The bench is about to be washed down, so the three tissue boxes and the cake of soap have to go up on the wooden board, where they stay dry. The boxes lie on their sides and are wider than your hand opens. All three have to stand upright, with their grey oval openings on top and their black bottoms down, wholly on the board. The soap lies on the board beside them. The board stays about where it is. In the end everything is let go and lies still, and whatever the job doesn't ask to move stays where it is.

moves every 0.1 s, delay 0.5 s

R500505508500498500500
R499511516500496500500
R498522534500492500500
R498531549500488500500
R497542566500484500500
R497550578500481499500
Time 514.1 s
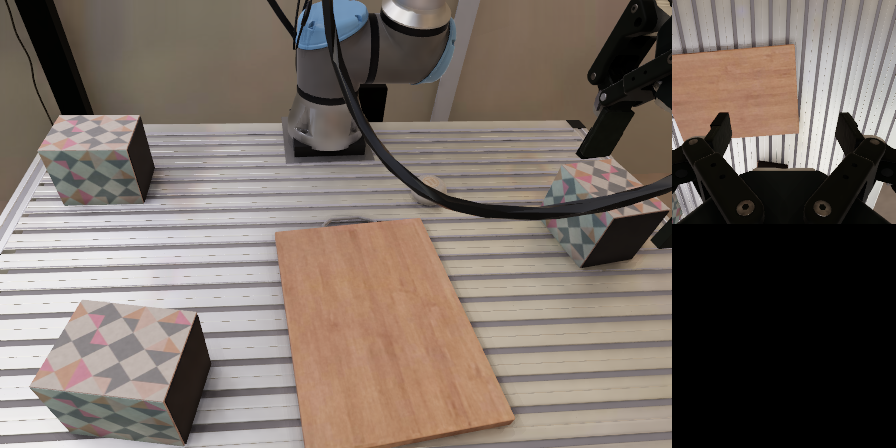C545 R552552306498600499489501599088

R496555586501479499500
R496558590501478499500
R496560592501478499500
R496561593500477500500
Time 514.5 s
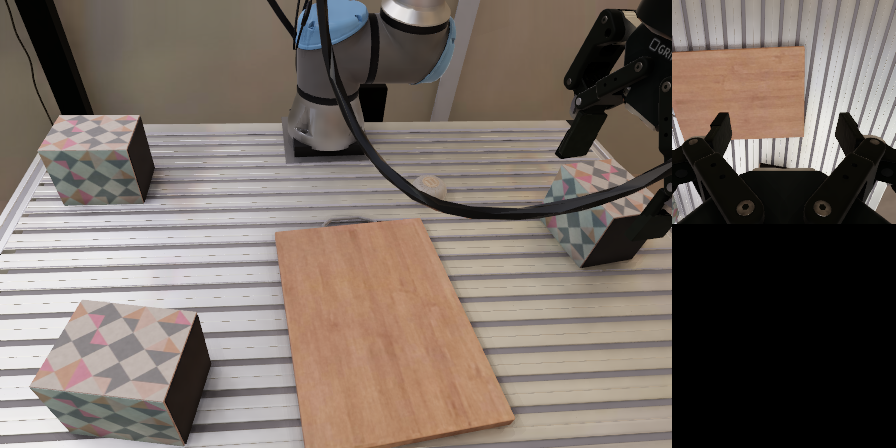C545 R551558315498600499482501598088

R496561594500477500500
R496561594500477500500
R495561594500477499500
R495561594501477499500
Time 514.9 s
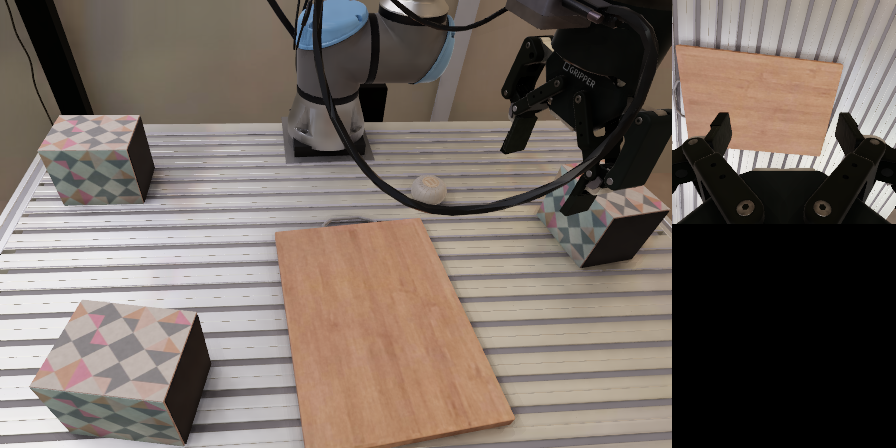C545 R550571335498600499466500594088

R495561593501477499500
R495561593501477499500
R496558588501479500500
R496555583500480500500
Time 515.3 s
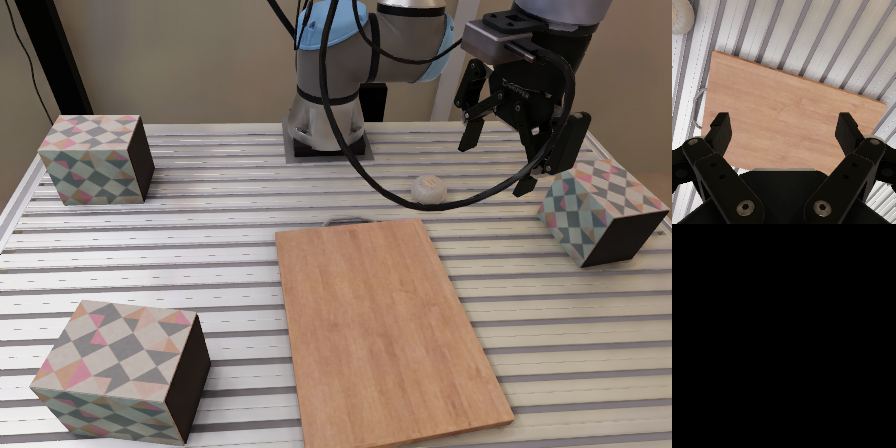C545 R550584355499600499451500587088

R497545568500483500500
R497537555500486500500
R498525537500491500500
R498515523500494500500
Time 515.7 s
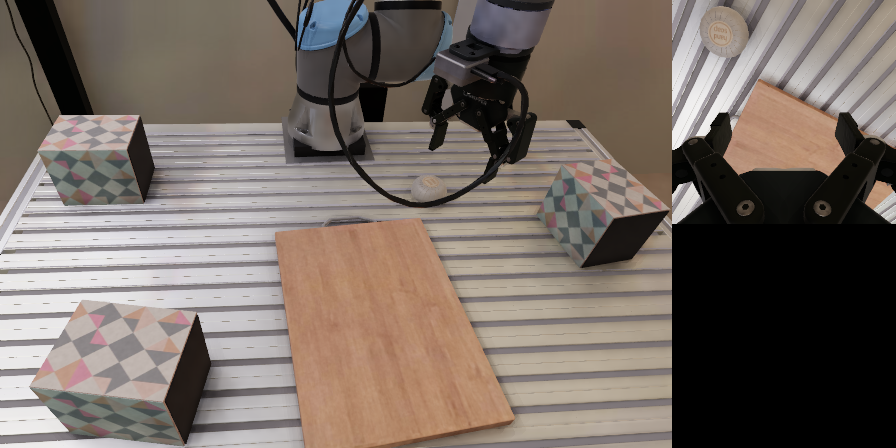C545 R549599377500600500435500576088

R499508512
R499504506
R500502503
hold
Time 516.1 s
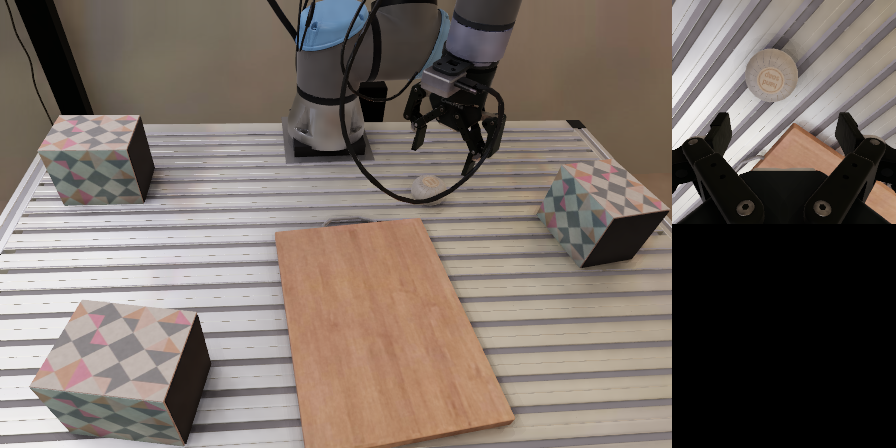C545 R548611396500600500424500565088

hold
hold
hold
hold
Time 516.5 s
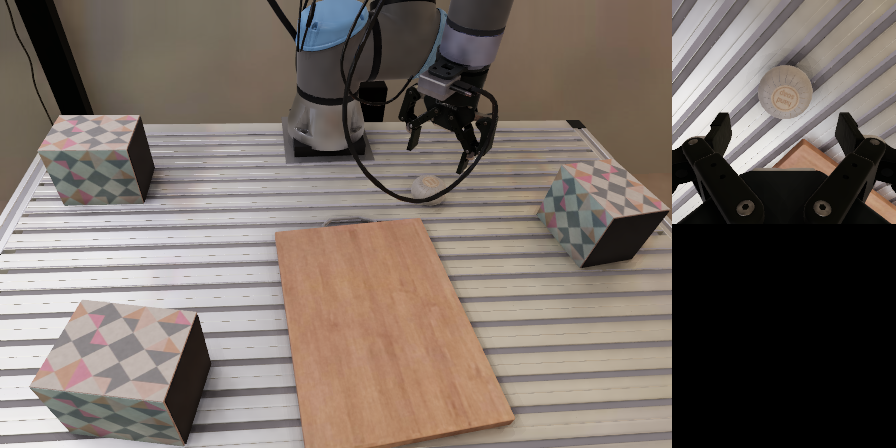C545 R548613399500600500422500563088

R500507499
R500515498
R500527498
R500536498
R500537498
R500535499
R499531500
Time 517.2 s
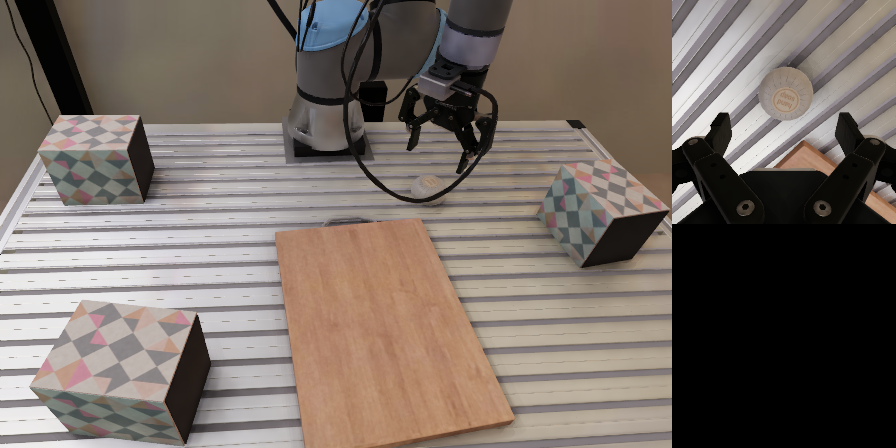C545 R548613399500600500422500563088

R499527500
R499520500500501500460
R500513500500501500460
R500507500500501500460
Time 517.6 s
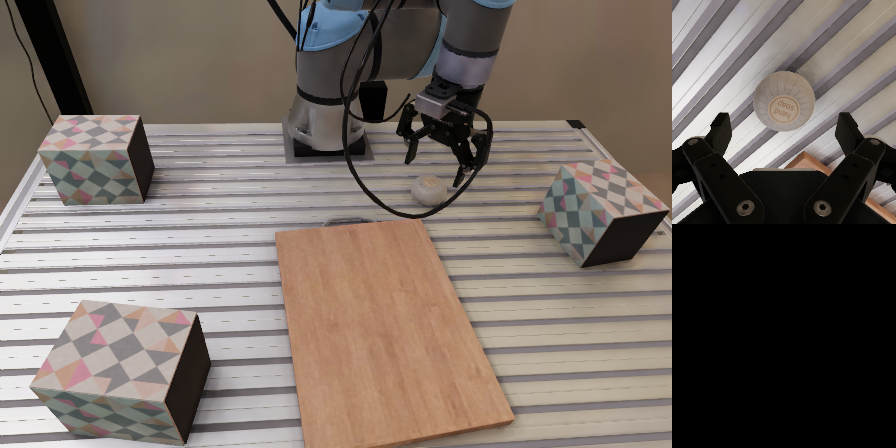C545 R548622398500600500422500562088

R500504500
R500502500500500500460
R500501500500500500460
R499498503501500500460
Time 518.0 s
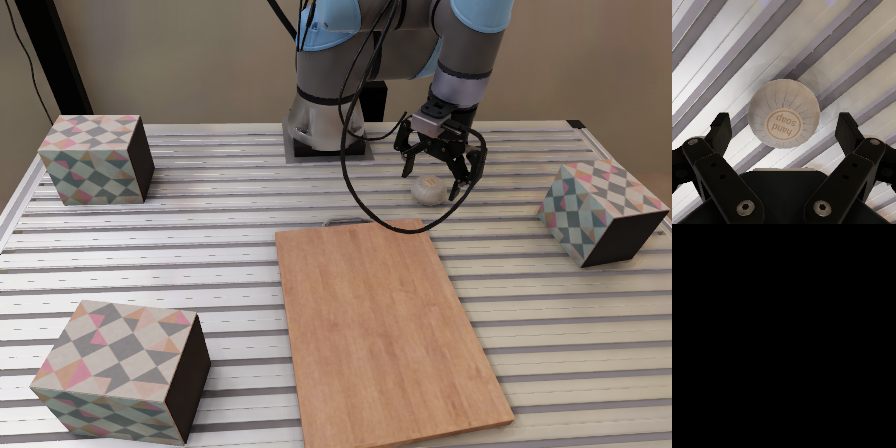C545 R548627398500600500422500563088

R499498502501500500460
R499498502
R499498501
hold
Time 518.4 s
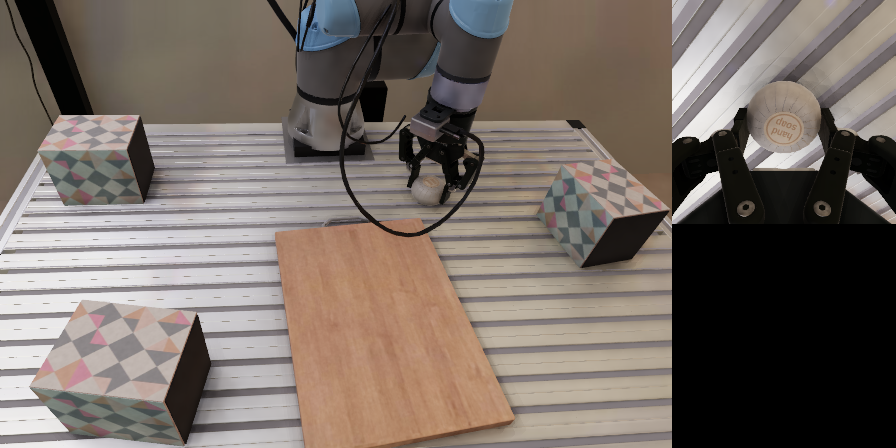C545 R548628398500600499422500563060

hold
hold
hold
hold
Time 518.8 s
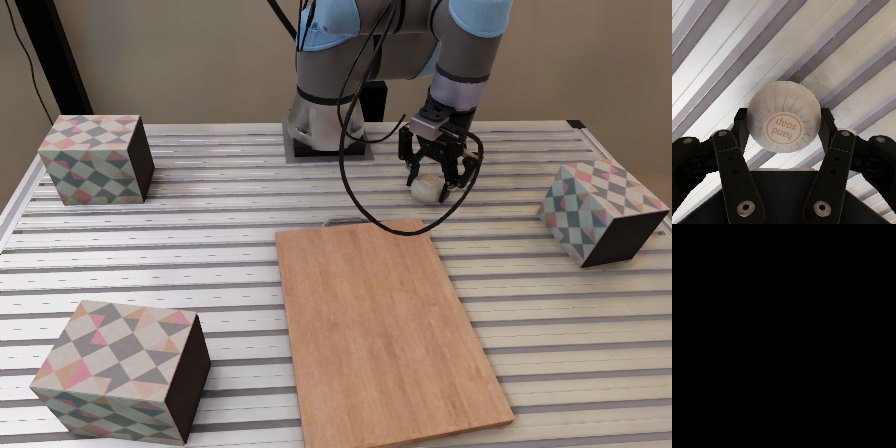C545 R548628399500600500422500563060

hold
hold
R500491500
R500481500
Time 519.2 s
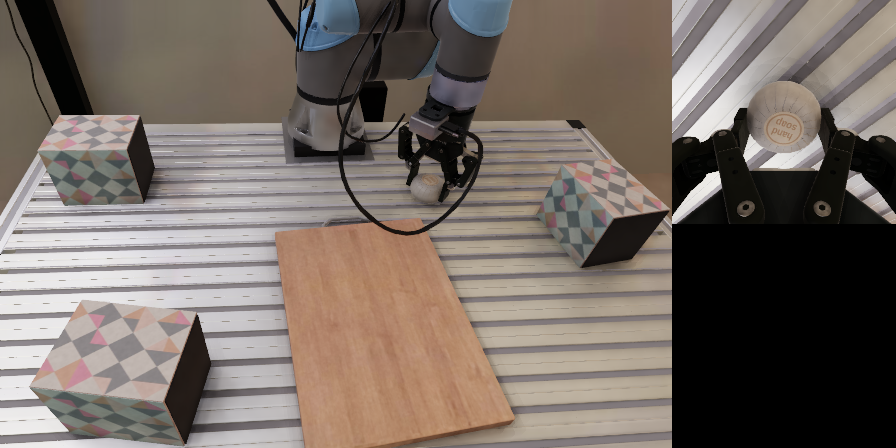C545 R548628399500600500422500563060

R500467497
R500457494
R499459481
R498464468
R496475446
R495485427
R493492411
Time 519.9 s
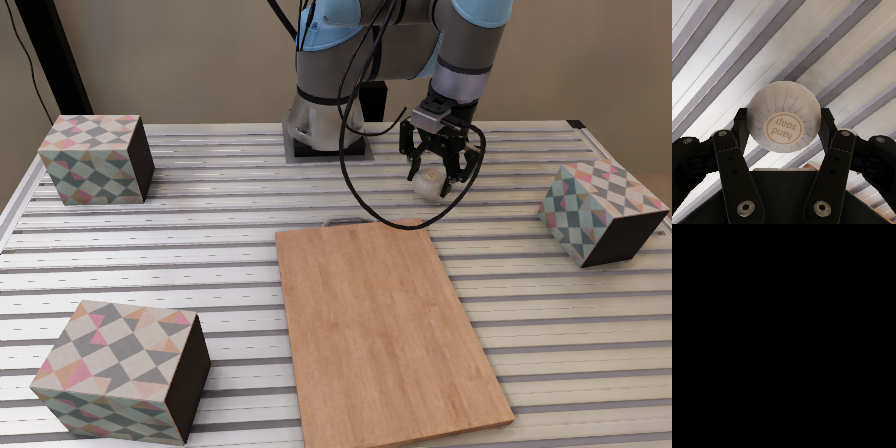C545 R548624399500600500422500563060

R493497399
R492499393
R492501389
R491501387
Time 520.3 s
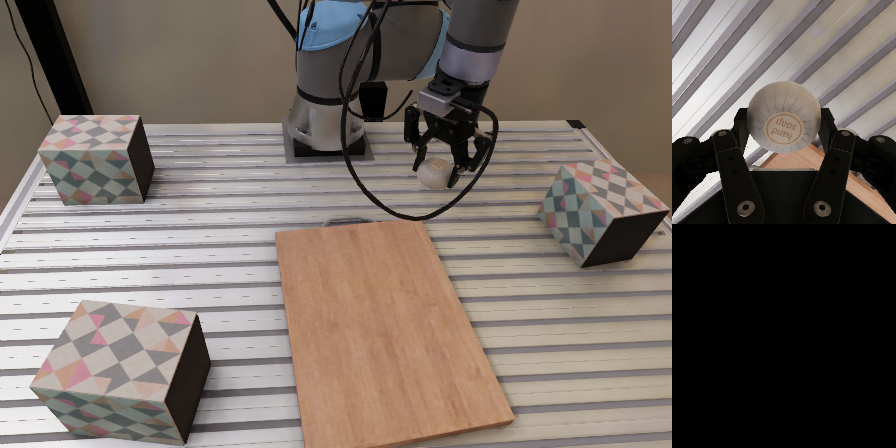C545 R547615391500600500422500563060

R491502387
R491502387
R491502387
R492503394
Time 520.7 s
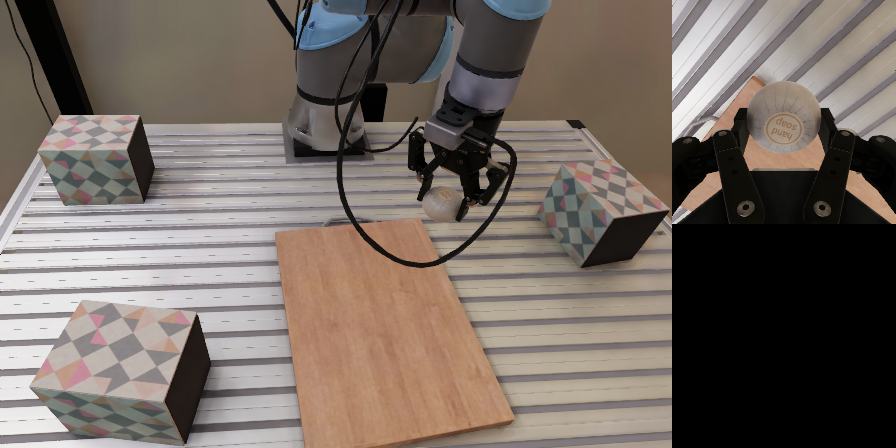C545 R545613365500600500422500563060

R492504401
R494510422
R495515440
R497522462
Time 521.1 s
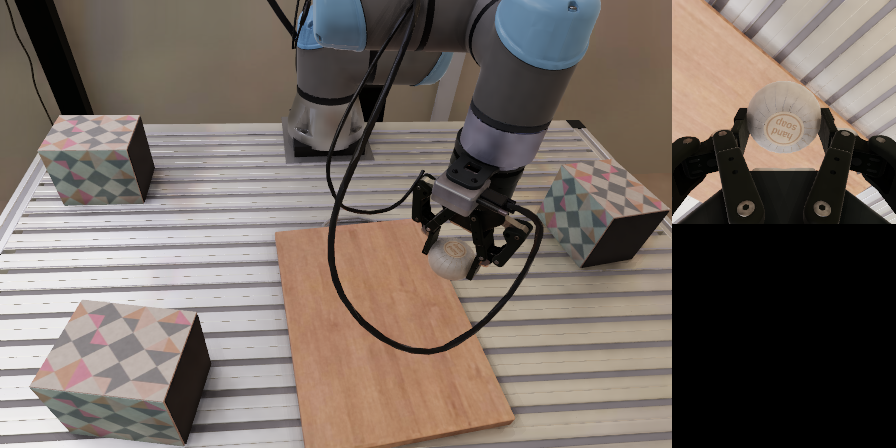C545 R544613342500600500422500563060

R498527478
R499527488
R499526494
R499519497
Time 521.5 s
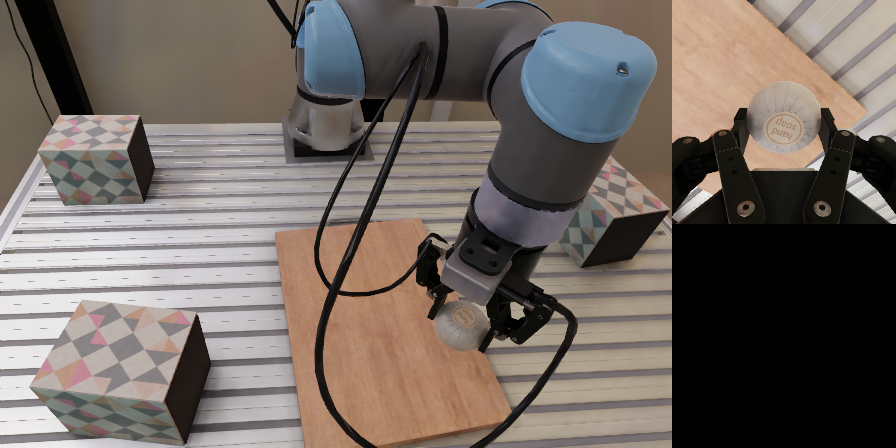C545 R542614318500600500422500563060

R499513500
R499508501
R500505501
R500503501
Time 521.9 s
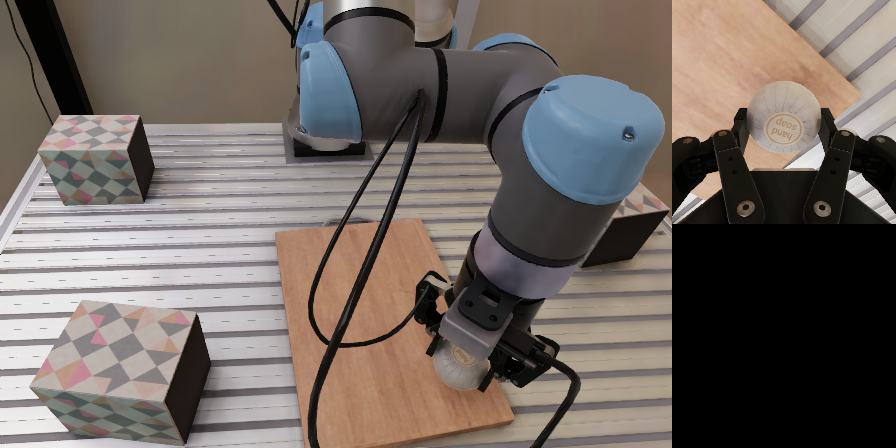C545 R541619311500600500422500563060

R500503501
R500502501
hold
hold
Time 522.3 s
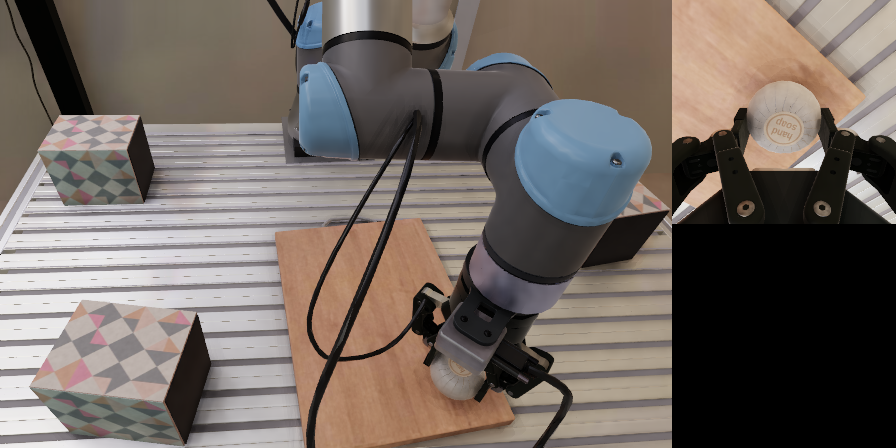C545 R541622310500600500422500563060

hold
R500500500500500500521
R500500500500500500521
R500499500500500500521
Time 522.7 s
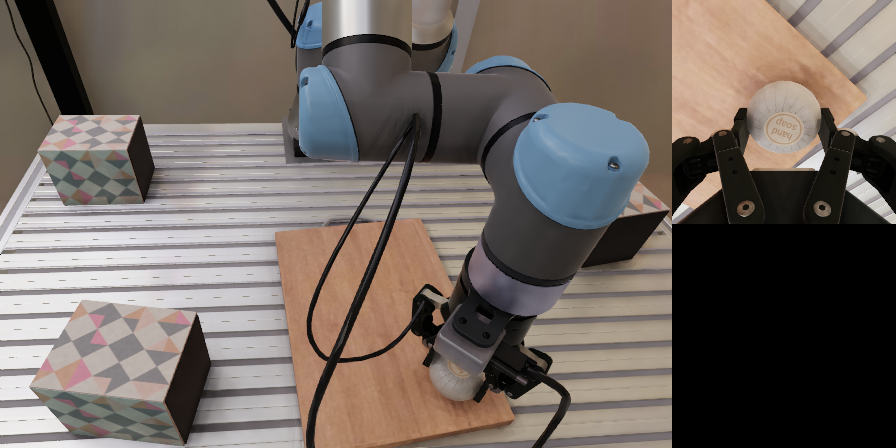C545 R541623310500600500422500563060

R500499500500500500521
R500499500500500500520
hold
hold
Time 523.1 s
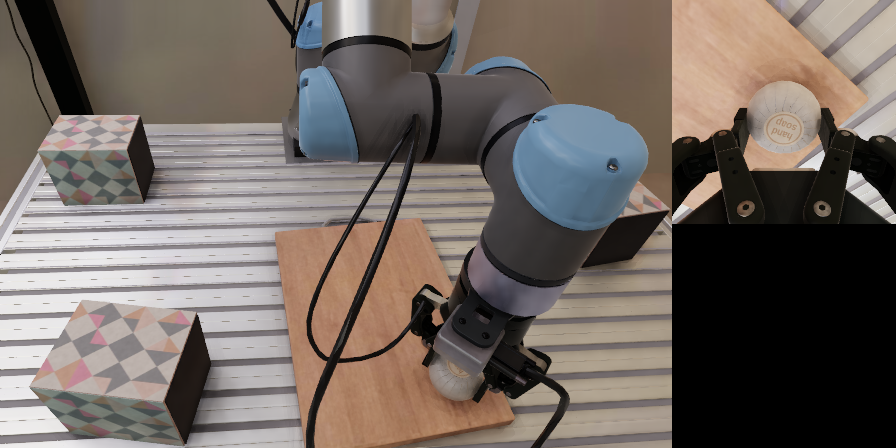C545 R541623310500600500422500563060

hold
hold
hold
hold
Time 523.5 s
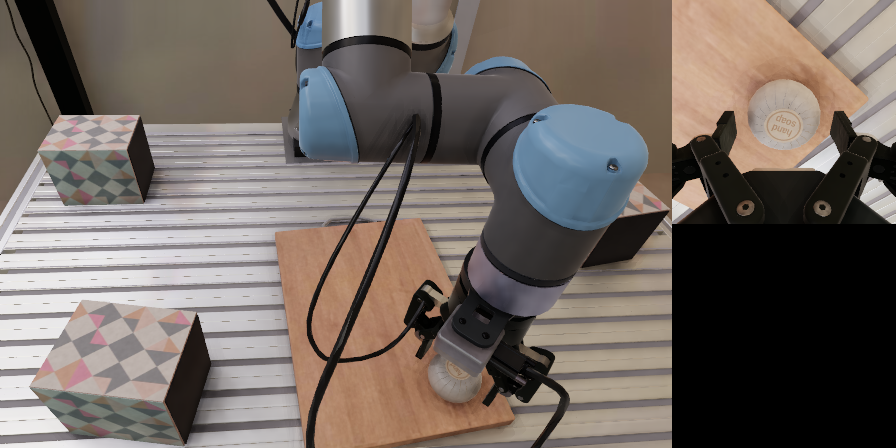C545 R541623310500600500422500563081

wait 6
R500490500
R500480500
R503468504499499500500
R505460507
R515461521498494500500
R523465533497490500500
R536468552496484501496
R546471567495480501500
R554472579494477502493
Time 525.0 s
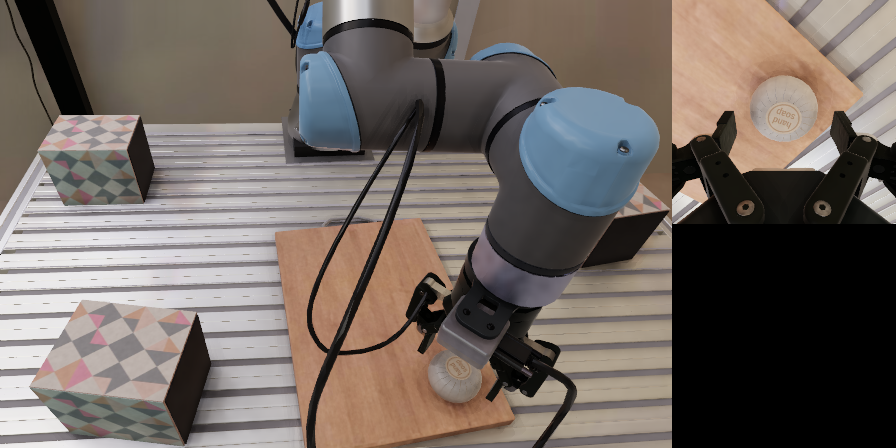C545 R541619310500600500422500563081

R559471585493475502493
R562472589492473502493
R563473591492473502494
R564478593492472501500
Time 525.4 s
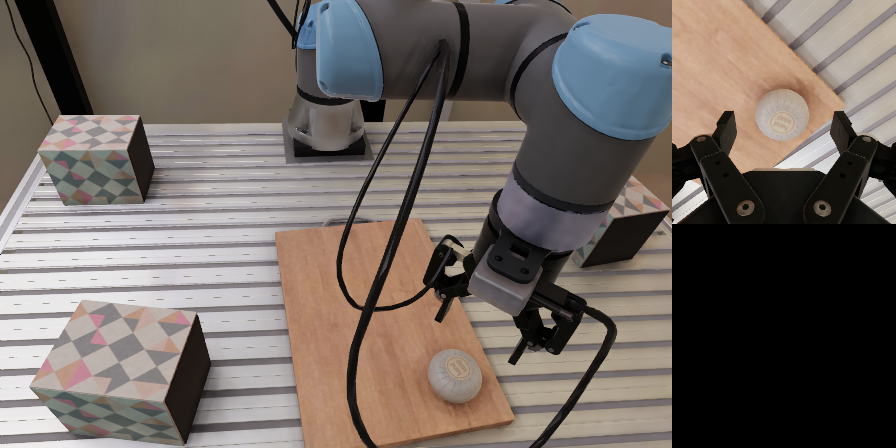C545 R548609319500600497417501555081

R564484594492472501500
R565491595492472501500
R565497596492472502500
R565501596492472502500
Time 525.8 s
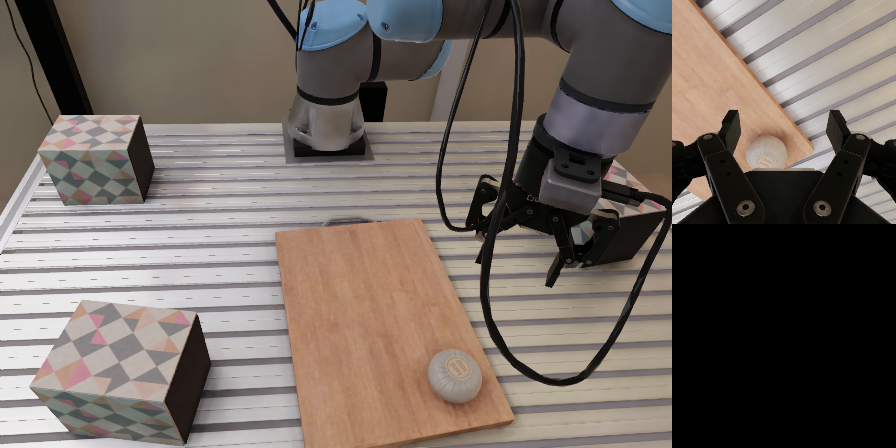C545 R560603336499600492408502539074

R565504596492473502500
R562505591492474502500
R559505587493475501500
R549505572494479501500
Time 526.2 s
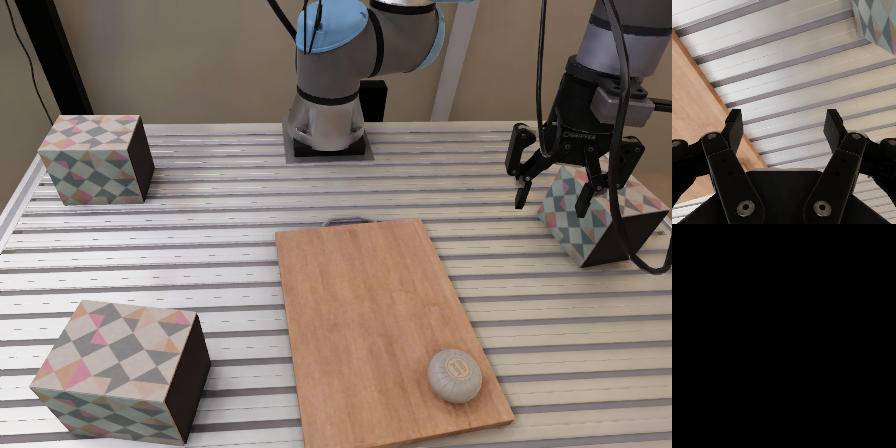C545 R577598358501599485401503517071

R539505559495483501500
R526504540497489501500
R516503525498493501500
R509502513499497500500
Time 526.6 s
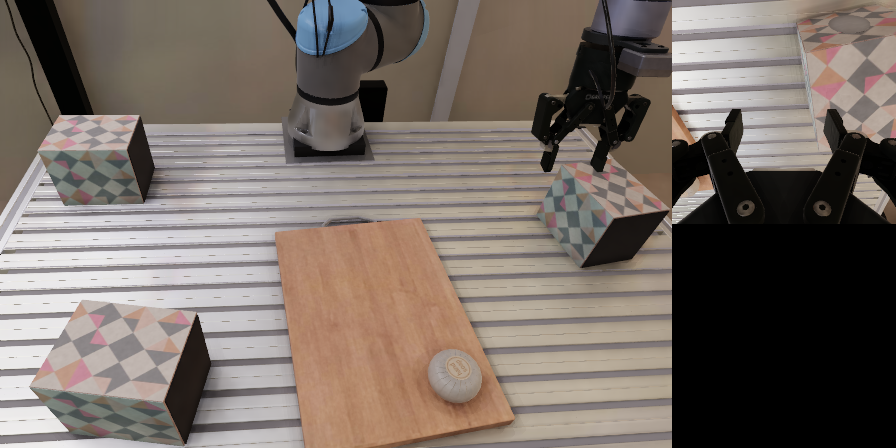C545 R593598381503598479400502494071

R504501506
R502501503
hold
hold
